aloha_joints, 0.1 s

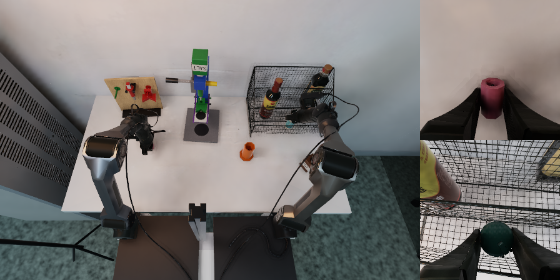R joints -20 104 -70 23 34 -43, 434 -392 137, 51 6 -86, 12 -99 0, 36. L joints -6 115 -65 -1 45 -97, 343 262 15, -1 0 -100, 100 1 -1, 24. Camera -110 0 965, 46 -2 -89, 0 -100 2
[-0.102, 2.004, -1.131, -0.012, 0.781, -1.698, 0.24, -0.352, 1.814, -1.224, 0.407, 0.587, -0.748, 0.36]

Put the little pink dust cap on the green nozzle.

[-0.102, 1.998, -1.134, -0.012, 0.789, -1.698, 0.09, -0.352, 1.815, -1.224, 0.408, 0.587, -0.748, 0.26]
